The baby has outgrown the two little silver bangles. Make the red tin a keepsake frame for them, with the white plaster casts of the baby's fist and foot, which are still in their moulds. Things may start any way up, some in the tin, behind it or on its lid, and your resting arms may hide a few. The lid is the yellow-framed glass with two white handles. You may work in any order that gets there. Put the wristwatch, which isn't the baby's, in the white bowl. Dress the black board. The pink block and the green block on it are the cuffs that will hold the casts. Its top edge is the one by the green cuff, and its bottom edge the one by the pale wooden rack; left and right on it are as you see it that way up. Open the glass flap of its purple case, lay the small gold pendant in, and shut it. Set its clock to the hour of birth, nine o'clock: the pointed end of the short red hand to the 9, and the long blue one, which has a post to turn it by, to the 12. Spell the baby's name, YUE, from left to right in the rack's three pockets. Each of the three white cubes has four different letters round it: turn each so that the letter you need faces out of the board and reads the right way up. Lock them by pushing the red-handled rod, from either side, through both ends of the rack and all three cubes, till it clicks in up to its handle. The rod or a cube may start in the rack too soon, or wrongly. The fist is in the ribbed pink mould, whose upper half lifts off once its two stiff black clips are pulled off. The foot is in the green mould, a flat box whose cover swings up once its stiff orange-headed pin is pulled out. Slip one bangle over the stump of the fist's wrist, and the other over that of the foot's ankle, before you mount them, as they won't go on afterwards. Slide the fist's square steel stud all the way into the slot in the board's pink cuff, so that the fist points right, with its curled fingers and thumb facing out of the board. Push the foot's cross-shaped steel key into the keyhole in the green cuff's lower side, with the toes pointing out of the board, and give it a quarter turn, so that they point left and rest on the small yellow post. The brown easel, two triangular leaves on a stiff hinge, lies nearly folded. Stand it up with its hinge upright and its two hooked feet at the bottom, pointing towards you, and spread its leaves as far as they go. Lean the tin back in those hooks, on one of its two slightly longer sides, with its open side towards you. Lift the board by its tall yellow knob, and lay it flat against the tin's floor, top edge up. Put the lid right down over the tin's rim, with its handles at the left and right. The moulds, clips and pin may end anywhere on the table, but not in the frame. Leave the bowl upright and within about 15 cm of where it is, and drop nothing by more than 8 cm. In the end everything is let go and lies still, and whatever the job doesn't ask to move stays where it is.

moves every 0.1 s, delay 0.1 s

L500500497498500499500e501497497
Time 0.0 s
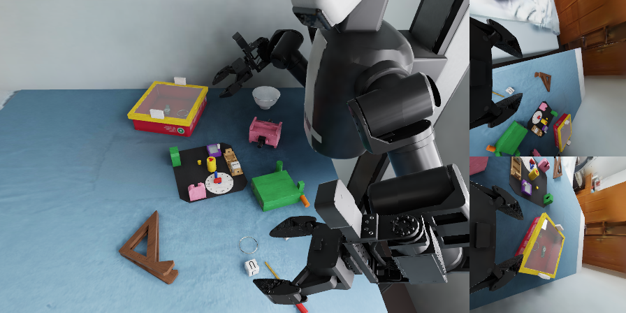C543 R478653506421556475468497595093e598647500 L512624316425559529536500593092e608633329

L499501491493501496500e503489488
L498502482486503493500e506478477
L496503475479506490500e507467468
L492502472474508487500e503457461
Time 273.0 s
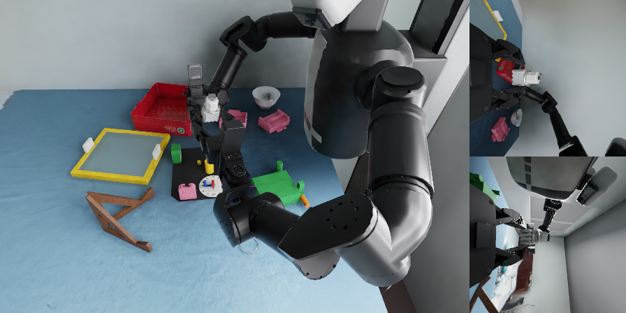C543 R484621422530467411405493470046e517603522 L483616421471488595595509530059e549589302

R497495501 L504503492
R497495501 L504503493
R497496501 L504503493
R498498500 L503503495
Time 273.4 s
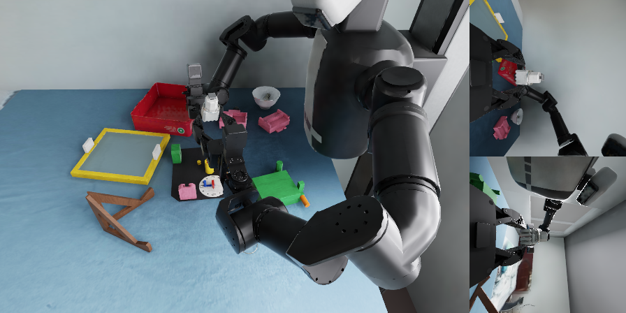C543 R483621422531467411405492470046e517602522 L484616418471488595595509530059e551589301

L503503495
L504502495
L503503495
L503502497
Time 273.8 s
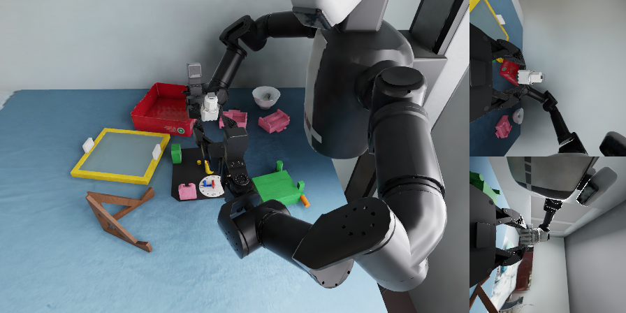C543 R483621422530467411405492471046e517602522 L485616416471488595595509530059e553588300

L503502497
L503502497
L503502497
L503502498
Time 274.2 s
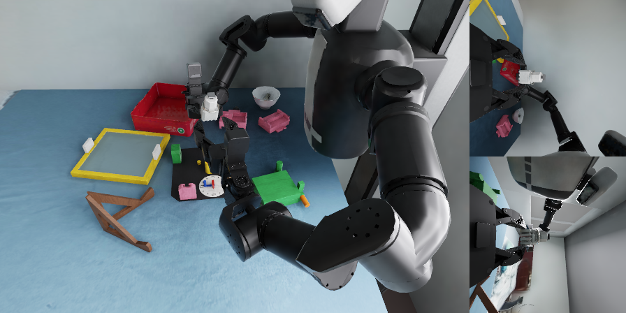C543 R483620422530467411405491471046e517602522 L485616415471488595595509530059e554588299

L503502498
L503502498
L503502498
L503503498
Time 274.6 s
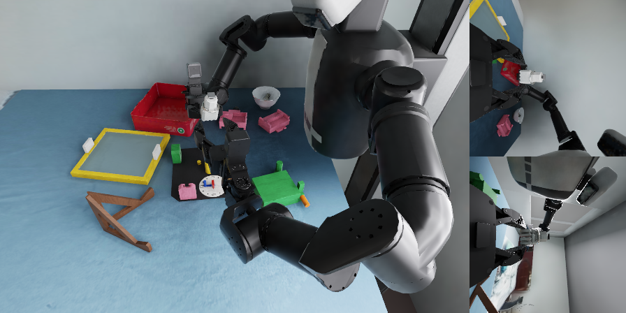C543 R483620422531467411405491471046e517602522 L486616414471488595595509530059e555588299

L503503498
L503503498
L503502498
L502502498
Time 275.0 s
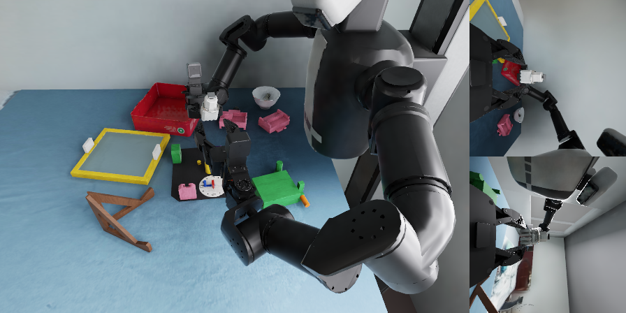C543 R483620422531467411405491471046e517602522 L486617413471488595595509530059e556588299

L502502498
L503502498
L503502499
L502502500
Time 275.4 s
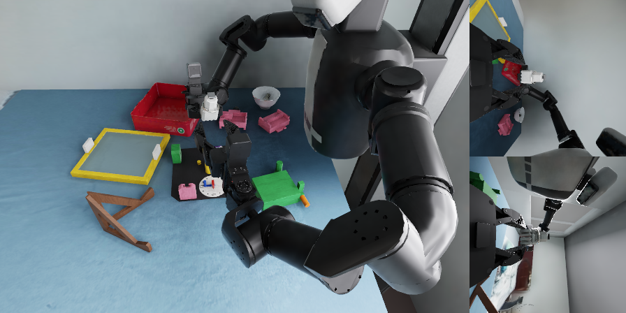C543 R483620422531467411405491471046e517602522 L486617412471488595595509530059e557588299

L503502501
L502502501
L502502501
L502501501
L502501501
L503501501
L503501501
L503501501
L503501501
L503501501
L502501501
L502501501
L505505499499501500500e503500499
L514517493496500499500e513499496
L526531485492499497500e528497492
L538543478488499494500e542494490
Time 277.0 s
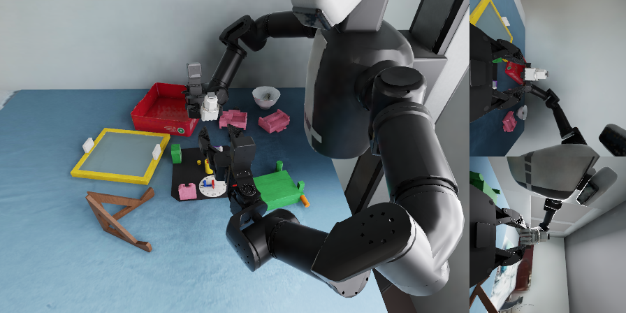C543 R483620422531467411405491471046e517602522 L490622410472492596595509529059e561587298

L550550473486499493500e552490490
L558553469484498493500e559485493
L566554468482498491500e565480498
L569550469482497491500e568476504
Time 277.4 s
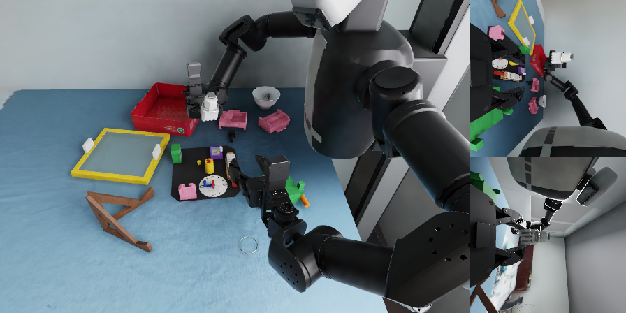C543 R483620422531467411405491471046e517602522 L512643399471516594596507528059e581582295

L569544470482497491500e565472511
L567538472482497490500e561468517
L561531475483497491500e554467521
L553524478484497493500e545469523
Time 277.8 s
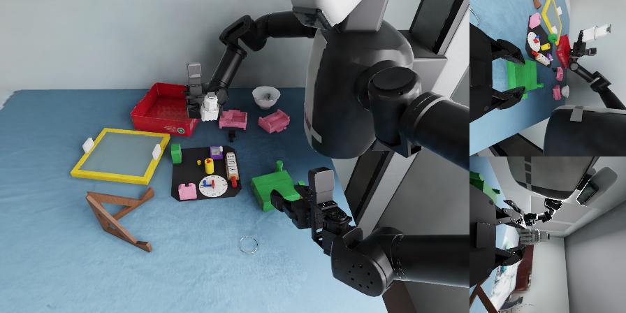C543 R483620422531467411405491471046e517602522 L537660389472541587596503529059e604573298

L544518482487497494500e536472522
L532511487490498495500e525479518
L519506492494499496500e514487512
L507502497e506495505
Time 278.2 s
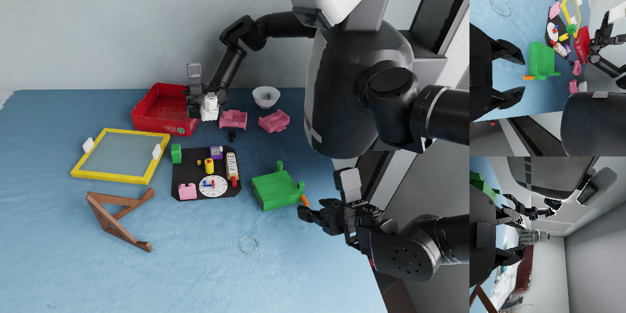C543 R483620422531467411405491471046e517602522 L556668381475561575595500532059e619562307

L502501499
hold
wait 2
R492511499508501501490
R485523498515502502490
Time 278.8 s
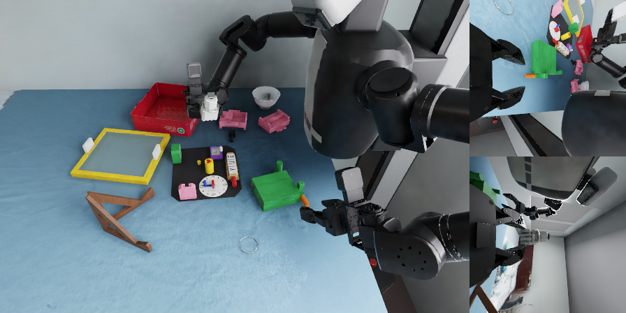C543 R483621422531469410405492471046e517601522 L557668380475562575595500532059e621561308

R481527500518502503490
R482528500519502502490
R483526499519503502490
R485525499519503503490
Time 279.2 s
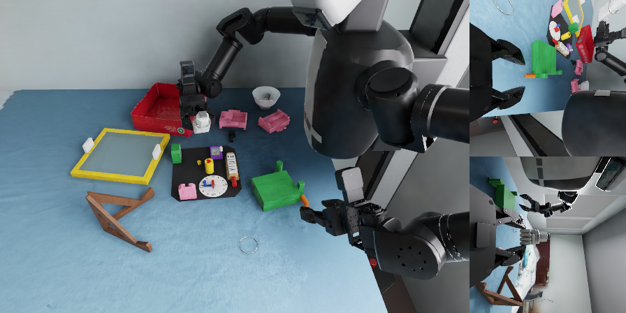C543 R476632421528494404404496472046e514595522 L557668380475562575595500532059e621561308

R487524500519502503490
R488522500518502503490
R489521499518502503490
R490521499518502503490
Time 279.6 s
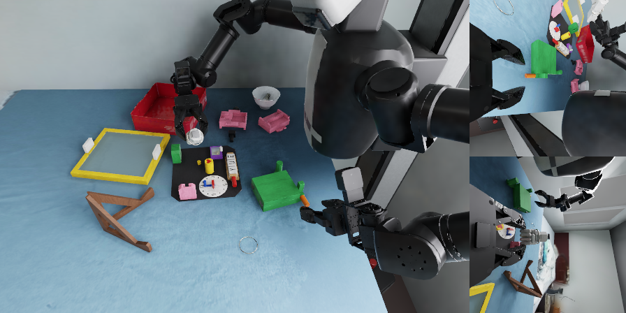C543 R470643420524521405403499475046e512585522 L557668380475562575595500532059e621561308

R491519499518503503490
R492518500518503503490
R494517500518502503490
R493516500518502503490
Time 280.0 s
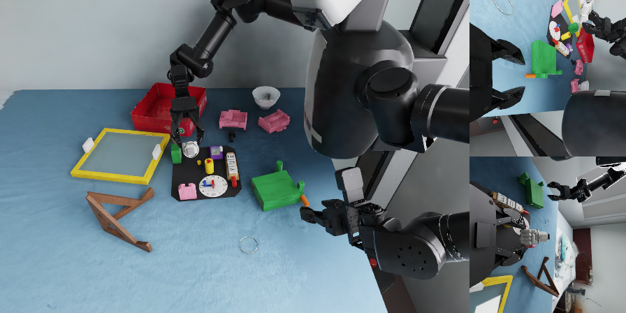C543 R466651420518547413402500479046e510574519 L557668380475562575595500532059e621561308

R494514500518502503490
R496512500517502503490
R498507500511501502490
R499506501510501502490
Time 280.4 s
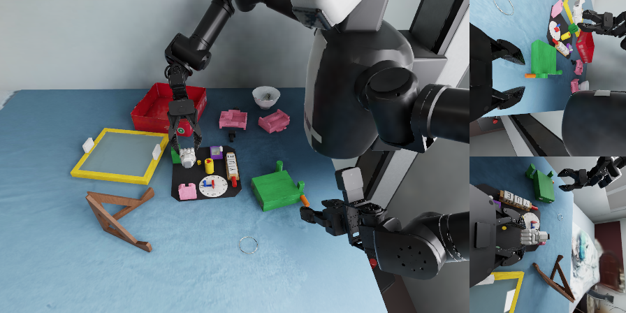C543 R463657420513565426401501483046e508565514 L557668380475562575595500532059e621561308

R498508502511502502490
R499505499510501501490
R498504500507501501490
R498505501508502501490
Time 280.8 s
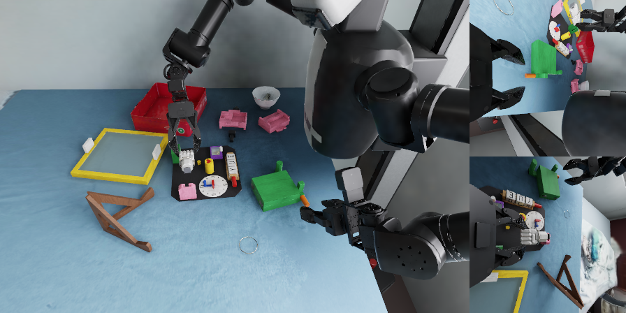C543 R463659420511576435401500484046e507559509 L557668380475562575595500532059e621561308

R499507502510502501490
R499505500511502502490
R499504501508501501490
R500501501503500501490
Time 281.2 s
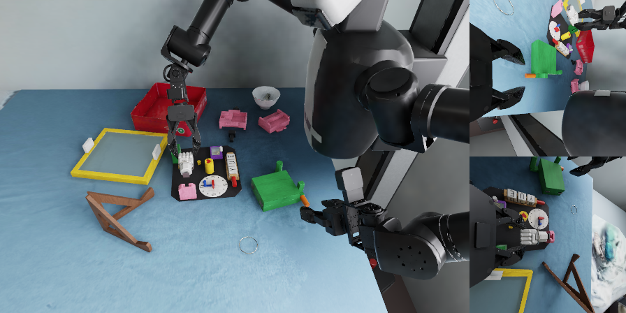C543 R462662420507584447401500487046e507554502 L557668380475562575595500532059e621561308

R500501502
R500501502
R500501502
R499501502
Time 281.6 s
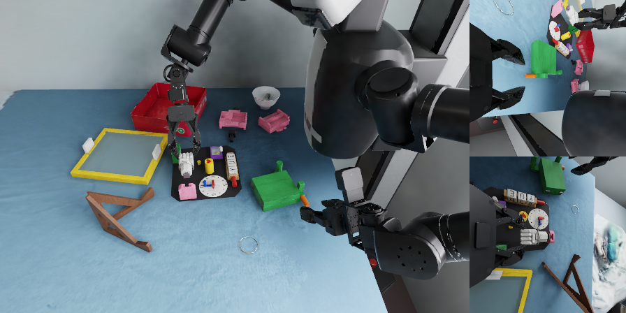C543 R462662420506585448401499487046e507553501 L557668380475562575595500532059e621561308

R499501502
R499501502
R500501502
R500501502
R500501502
R500501502
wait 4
R501501493
R502501486
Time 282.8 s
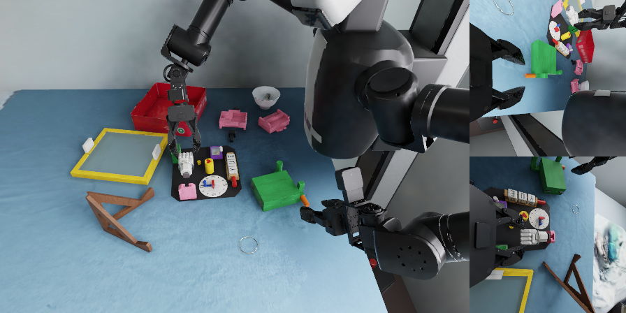C543 R462662420506585448401500488046e507553501 L557668380475562575595500532059e621561308

R502500487
R501500489
R500501489
R501500488e497507498
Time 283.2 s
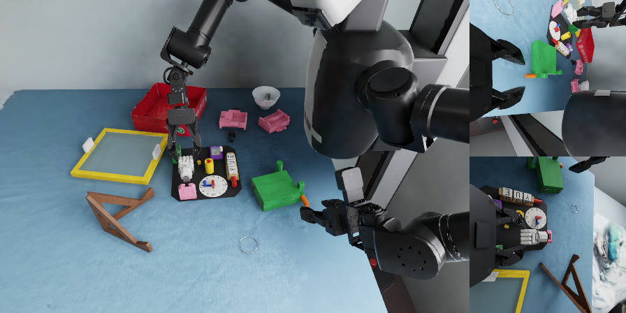C543 R462662416506585448401500488046e506554499 L557668380475562575595500532059e621561308

R500500493e498508502
R500502495
R500505498
R500506499
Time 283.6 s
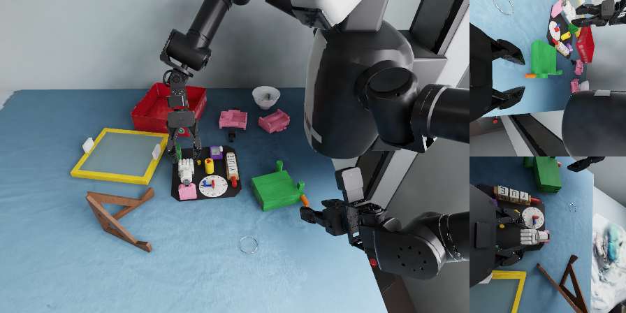C543 R463663414506585448401500488046e505556498 L557668380475562575595500532059e621561308

R500505499
R500506499
R500507500e498510503
R500505500e499509504
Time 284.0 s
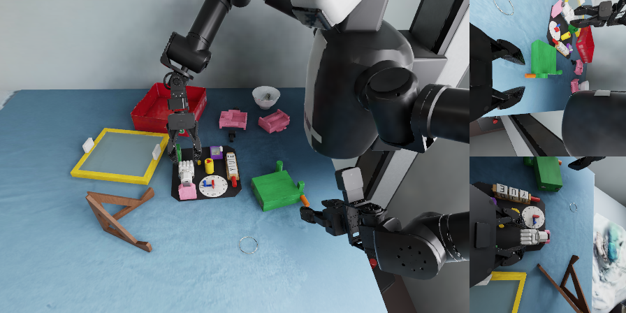C543 R463665414506585448401500488046e505557498 L557668380475562575595500532059e621561308

R500502499
hold
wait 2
R500504499
R501508499
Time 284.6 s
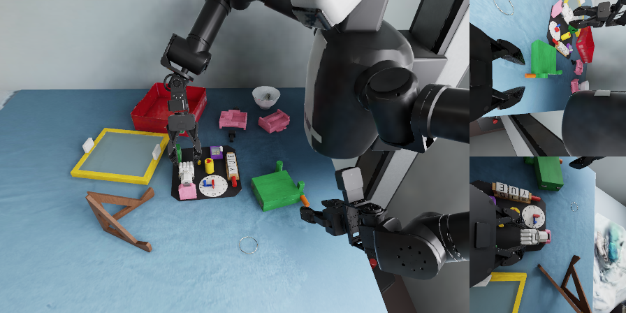C543 R462666414506585448401500488046e505559499 L557668380475562575595500532059e621561308

R501507499
R500507499
R500507499
R501507499
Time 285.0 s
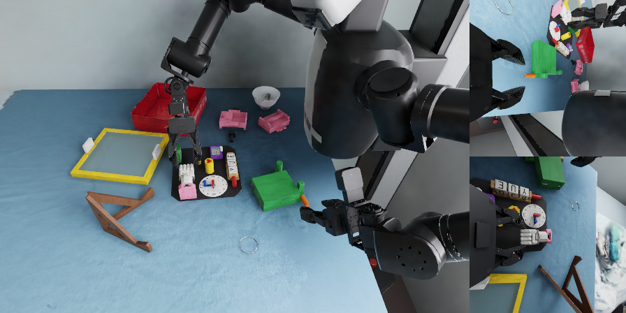C543 R462669414506585448401500488046e504561499 L557668380475562575595500532059e621561308

R500505499
R500504499e499509504
R500504499e499510505
R501504499
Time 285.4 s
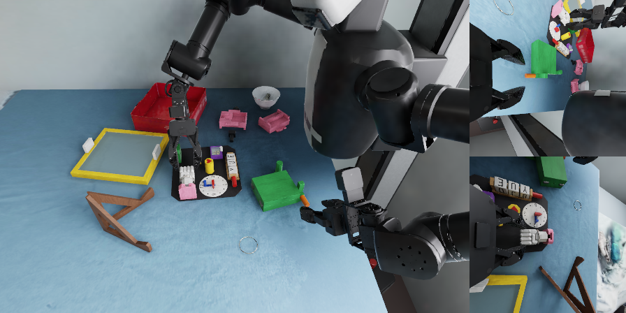C543 R462671414506585448401499488046e504563499 L557668380475562575595500532059e621561308

R501505500
R501504500
R501503500
R501502500
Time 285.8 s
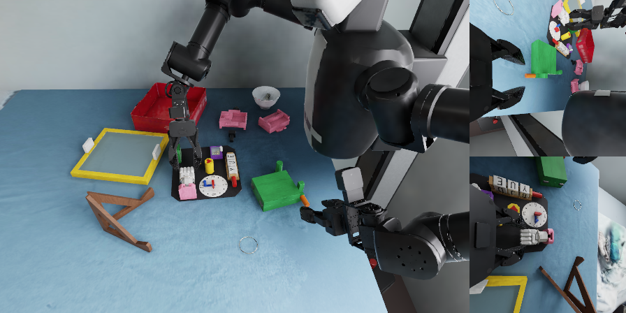C543 R462672413506585448401499488046e504565500 L557668380475562575595500532059e621561308

R501502500
R501502500
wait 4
R500500500
R500500500500500500514
R500499500500500500512
R500499500500500500510
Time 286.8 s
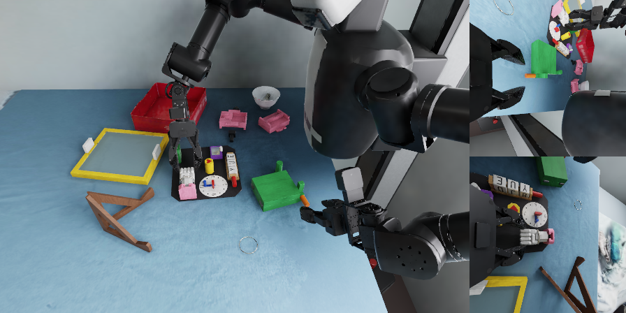C543 R463673413506585448401499488050e504565500 L557668380475562575595500532059e621561308

R499498500
R498498501
R498498501
R498498501
R498483505
R497468510
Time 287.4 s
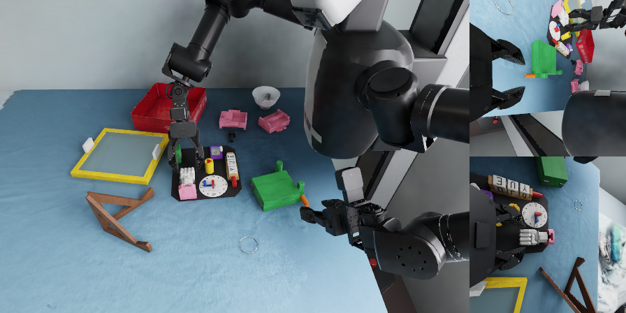C543 R463672414506585448401500487056e504564500 L557668380475562575595500532059e621561308

R495459511
R497459510
R498475506
R498490501
